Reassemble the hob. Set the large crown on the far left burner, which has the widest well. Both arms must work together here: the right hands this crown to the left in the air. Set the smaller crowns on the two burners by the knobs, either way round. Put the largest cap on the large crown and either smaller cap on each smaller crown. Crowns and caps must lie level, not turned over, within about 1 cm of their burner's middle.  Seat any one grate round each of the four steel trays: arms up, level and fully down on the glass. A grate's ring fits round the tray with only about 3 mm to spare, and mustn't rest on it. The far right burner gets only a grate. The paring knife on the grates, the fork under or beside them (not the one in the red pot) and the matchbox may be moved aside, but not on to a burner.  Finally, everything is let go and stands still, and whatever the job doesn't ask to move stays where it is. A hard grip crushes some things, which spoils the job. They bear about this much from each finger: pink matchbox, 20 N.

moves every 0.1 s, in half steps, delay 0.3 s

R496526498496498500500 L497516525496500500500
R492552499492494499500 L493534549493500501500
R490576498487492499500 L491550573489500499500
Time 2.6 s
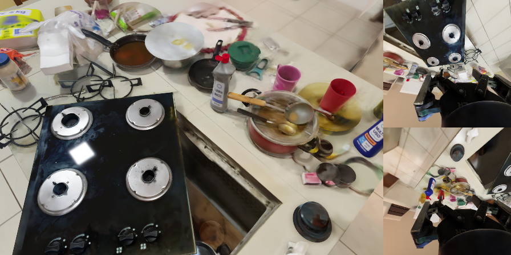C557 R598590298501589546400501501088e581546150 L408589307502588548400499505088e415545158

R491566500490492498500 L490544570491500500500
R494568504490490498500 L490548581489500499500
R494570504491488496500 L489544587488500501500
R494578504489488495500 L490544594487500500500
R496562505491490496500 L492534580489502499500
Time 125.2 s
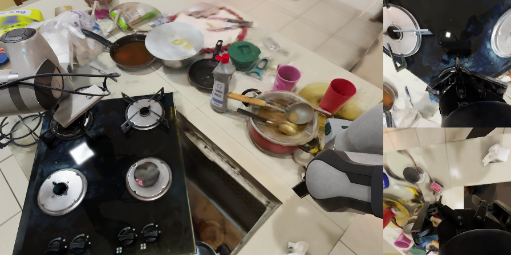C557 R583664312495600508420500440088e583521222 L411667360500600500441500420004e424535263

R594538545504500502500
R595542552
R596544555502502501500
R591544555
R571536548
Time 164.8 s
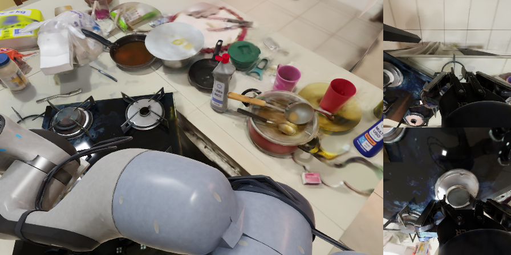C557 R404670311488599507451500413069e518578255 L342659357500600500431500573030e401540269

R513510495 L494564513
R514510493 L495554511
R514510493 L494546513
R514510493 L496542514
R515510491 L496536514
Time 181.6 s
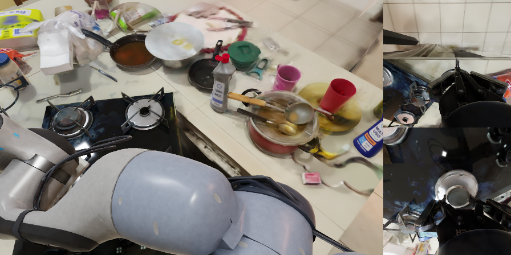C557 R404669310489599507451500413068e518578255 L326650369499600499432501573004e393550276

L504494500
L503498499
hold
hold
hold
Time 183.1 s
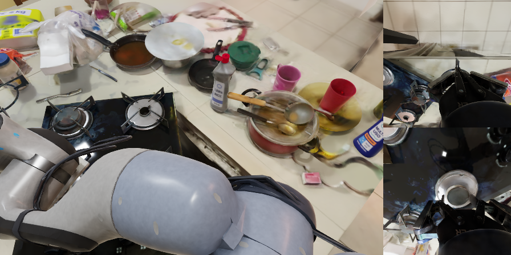C557 R404668311488599507451500413080e518578255 L327649369500600500431500573004e393549275

R501504498
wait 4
R504470500
R510442498
R514414498
R514426493
R540440490497504501500
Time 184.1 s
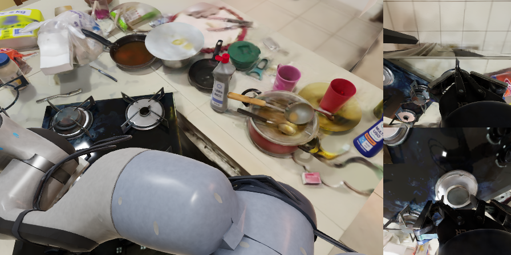C557 R405665311489599507451501413079e519575255 L327649369500600500431500573004e393549275

R563460487496506500500
R587470487496508500500
R569478489497508501500
R573478485497508501500
R574478481497510503500
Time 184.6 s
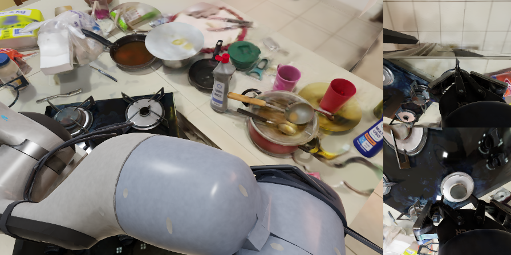C557 R412656312490599507450501414079e523566254 L327649369500600500431500573004e393549275

R583478481497510503500
R564482485498508504500
R570478486498508504500
R571476484498510504500
R579474485498510504500
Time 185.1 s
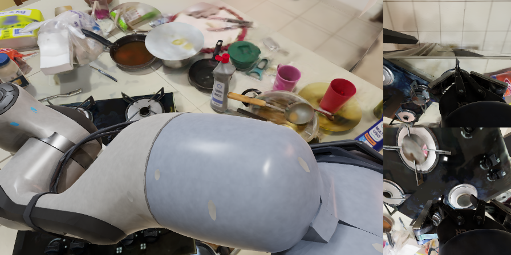C557 R428652311493600506446501416079e534551253 L327649369500600500431500573004e393549275

R560478488499508506500
R565476488499508506500 L520500480
R568474487499508506500 L539500458500498500497
R577472489498510504500 L557500438
R557474491500506504500 L555494437501496498497
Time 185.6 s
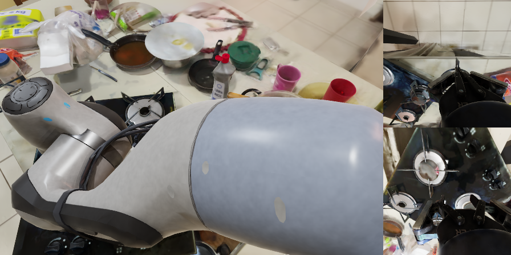C557 R441650311494600506442501419079e542543250 L327649369500600500432500573004e394549274

R559472492500506504500 L563486423501494498497
R561472491499504506500 L568480414500492500497
R571470493499506506500 L574480404500490500497
R554474496501502507500 L564482417499492502497
R559470496502502505500 L566484413499492502497
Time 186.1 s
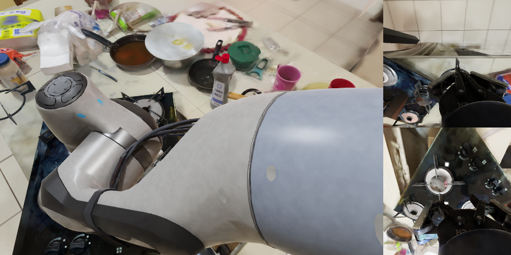C557 R455647309496600504436501423079e550535245 L334651364501600500432500573004e397544270

R562470495502504505500 L567484412498492504497
R571468495502504505500 L572486405498490504497
R551472499502502505500 L559486419498492504497
R557470500504502506500 L564484417498492504497
R561468501502504505500 L566484413498492504497
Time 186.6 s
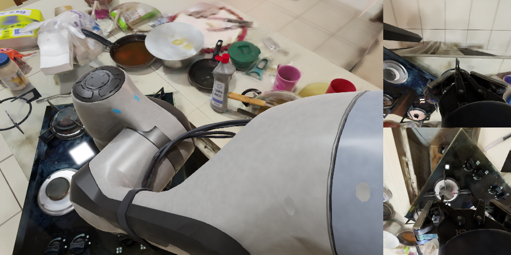C557 R472644309497600503432500426079e557529238 L345651352502600500429501571004e402534260

R572466502502504505500 L573484408498492504497
R553468504504502506500 L560486422501494503497
R558466502504502506500 L563484419501494503497
R563466502503504503500 L565484415501492503497
R573464503503504503500 L572484410500492504497
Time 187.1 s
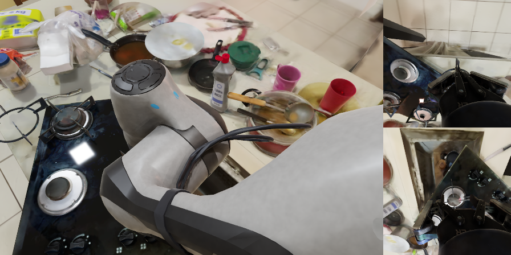C557 R484642308498600502429500429079e563525232 L354651342502600499428502569004e405529252

R556468503 L561484424500494504497
R560466503503502503500 L563484423503494503497
R565464501501504503500 L567484421503494503497
R576462502501506503500 L573486412503492503497
R558466502 L564484428503494503497
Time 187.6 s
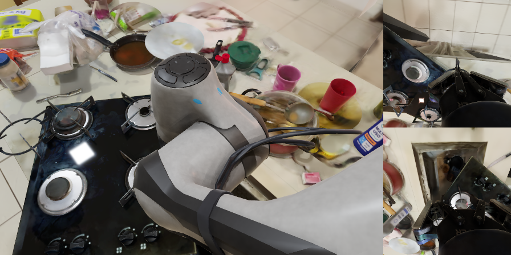C557 R499639308498600502426500433079e569522223 L364650331502600499426502567004e407524240

R560464503503502503500 L566484427503494503497
R564462500503502503500 L570482424505494504497
R574460501501504503500 L575484418504494506497
R556464503 L563486430505496504497
R560462503503502503500 L564484428505496504497
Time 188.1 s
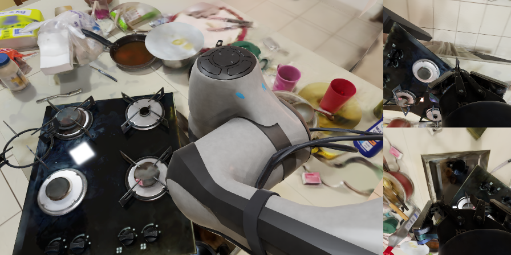C557 R513636307499600501423500437079e574521216 L373650320502600498424503564004e409521228

R563462502503502503500 L565484424505494504497
R575460504501504503500 L570486418504494506497
R557464506 L560486431504494506497
R558462507503502503500 L559486428504496506497
R563462507503502503500 L561488424504494506497
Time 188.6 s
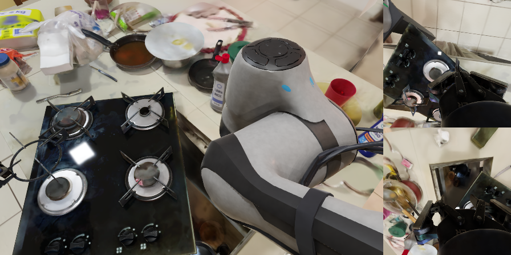C557 R528633307500600500420500440079e578520209 L383650310503600498422503563004e411520216

R570462506503504503500 L562490421504494506497
R558464507 L552490429504494506497
R551464508504502502500 L536500444504496506497
R542466508 L522506457504498506497
R538468508 L512514468503498508497
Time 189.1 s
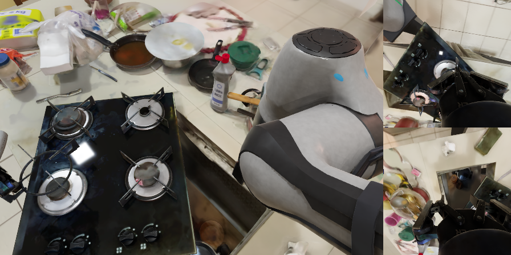C557 R540630306500600499417499444079e581520204 L392650302503600498421503561004e413521207

R536470512504498500500 L508516477503498508497
R532472512 L506516483503498508497
R527472512 L505514485503498508497
R525472513505498498500 L504512486503498508497
R524472515505498498500 L504514486501496507497
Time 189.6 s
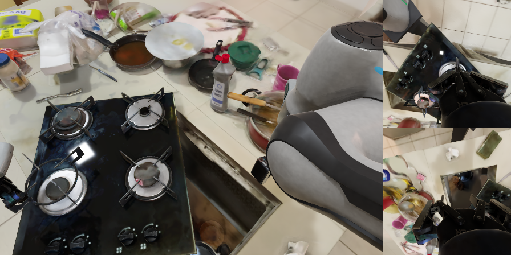C557 R547628305499600498416498446079e583521200 L395653298503600499421503561004e413521202

R524472515505498498500 L504514486501496507497
R526472516505496498500 L503516488501498507497
R519474515507496499500 L502514490501498507497
R515476516508494497500 L502510490501498507497
R510478516508494497500 L501508489499498506497
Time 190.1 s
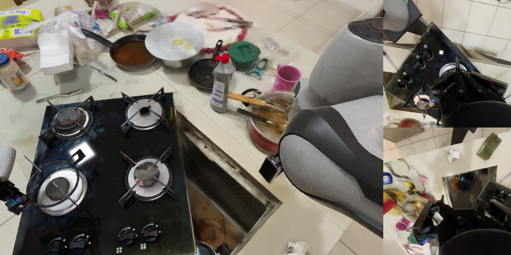C557 R551627305499600497415497448079e583521199 L396654297503600500420503560004e413521202

R509478515506494496500 L500508491499498506497
R508478517506494496500 L500508491499498506497
R507478519506494496500 L501506492499498506497
R505478518506496496500 L502504495
R504482515505496498500 L503500497
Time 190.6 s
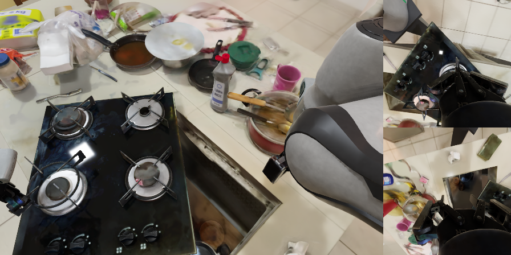C557 R552627305499600498415498447079e584521198 L395655296502600500420501560004e414521202

R501488512
R499496506
hold
hold
hold
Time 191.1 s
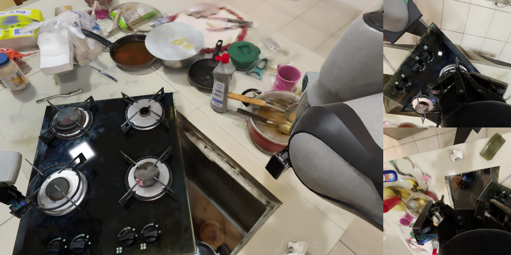C557 R552624307500600501416501445079e584521197 L396656296500600500420500560004e414521202

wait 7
L498508499
L498520499
L498532499
L499540497
L497538497
R499498502 L495540498
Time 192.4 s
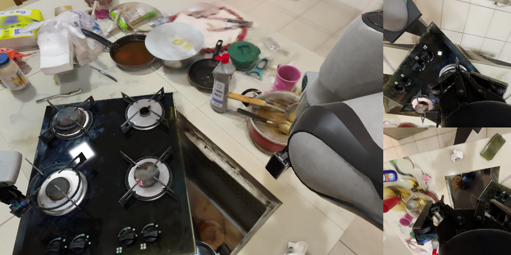C557 R552625307500600500416500445079e584521197 L396656296500600501420499560004e414521202

L494540499
L493536501
L493536501
L493538501
L494534499
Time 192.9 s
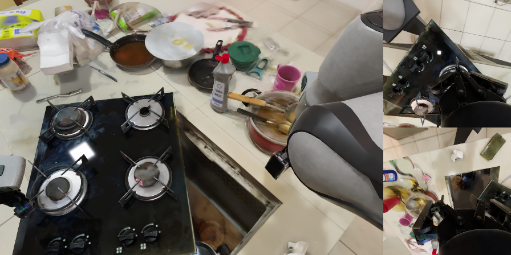C557 R552625307500600500416500445079e584521197 L396660296500600502420499560004e414521205

L494538499
L494538499
L495536498
L496532498
L496528498
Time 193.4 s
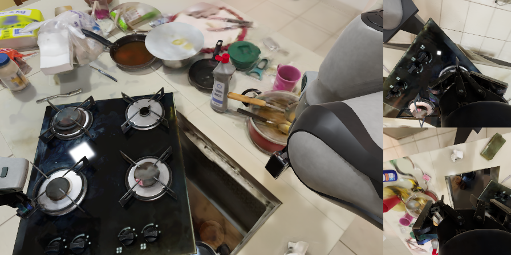C557 R552624307500600500416500445079e584521197 L396662296499600502420498560004e413521208

L496524498
L496522498
L496520498
L496520498
L496520498
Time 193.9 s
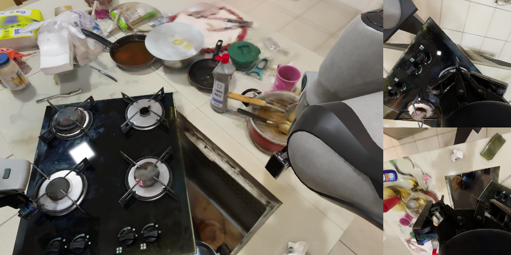C557 R552624307500600500416500445079e584521197 L396664296499600501420499560004e413520211

L498518499
L502512501
L501506503
hold
L503496503
L502496501
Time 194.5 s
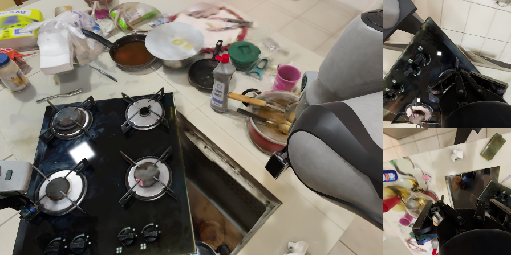C557 R552624307500600500416500445079e584521197 L395666296500600500419500559004e412520213

L503496499
L503496499
L503496499
L503496499
L503496499
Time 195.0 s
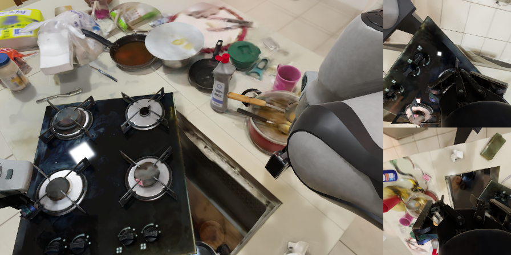C557 R552624307500600500416500445079e584521197 L395666296500600500420500560004e412520214

L503498499
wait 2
L503498499501500498527
L501498498500500500527
L501498498500500500527
L501498498500500500515
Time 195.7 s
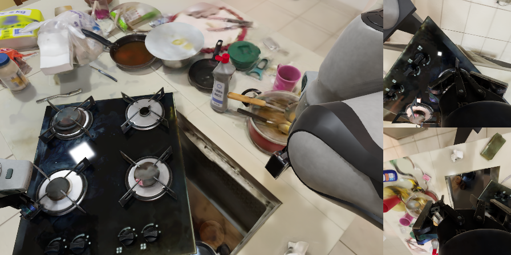C557 R552625307500600500416500445079e584521197 L395666296500600500420500560004e412520214

hold
hold
hold
hold
hold
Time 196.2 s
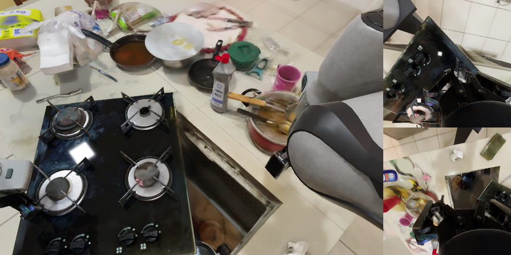C557 R552625307500600500416500445079e584521197 L396666296500600499420501560031e413520211

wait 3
L500452500
L500408500
L522378519502488501500
L543366537505476502500
L564390547507464503500
L573418551505460502500
L568450549501462503500
L563462551499460502500
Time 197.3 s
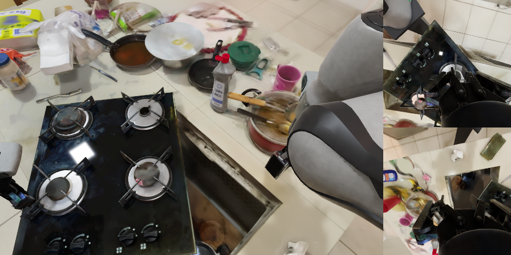C557 R552625307500600500416500445079e584521197 L401647301501600500415501552031e414522201

L561466554497458501500
L557470554497460501500
L559470560497460503500
L561472563495458502500
L558478561495460502500
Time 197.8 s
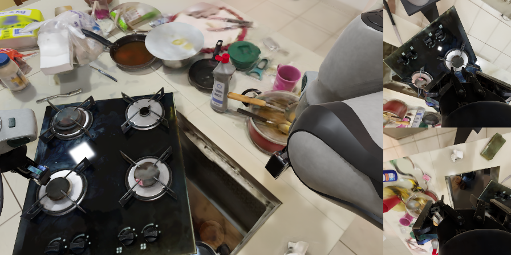C557 R552625307500600500416500445079e584521197 L413637308501600502405500532031e416522199

L562480566495460502500
L560482567495460502500
L559482564494462499500
L542492552494470499500
L536496547494474499500
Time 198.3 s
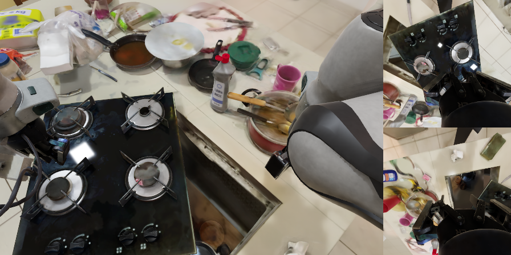C557 R552625307500600500416500445079e584521197 L423629316500600503401500512031e418521202

L531500543496476500500
L530502540496478500500
L529502537496480500500
L526506534496482500500
L523508532496482500500
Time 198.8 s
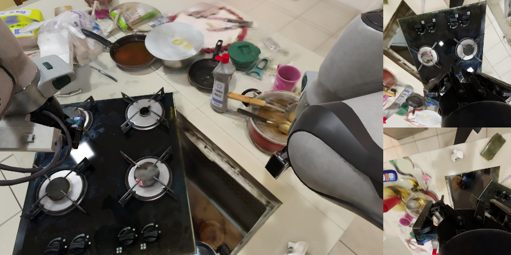C557 R552625307500600500416500445079e584521197 L430624322500600502400500497031e419521208

L520508529496484500500
L520510529496484500500
L518510528496486500500
L516512527496486500500
L513514524496490500500
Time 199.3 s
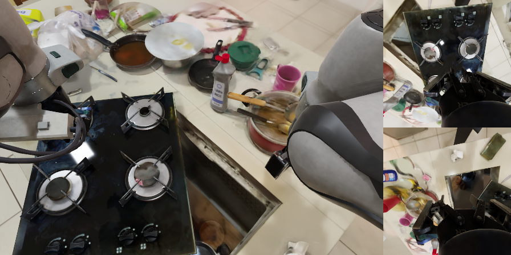C557 R552625307500600500416500445079e584521197 L433622325500600502400500491031e420520210

L511516520497490501500
L507518519497492501500
L505518518497492501500
L505518518497492501500
L505518518497492501500
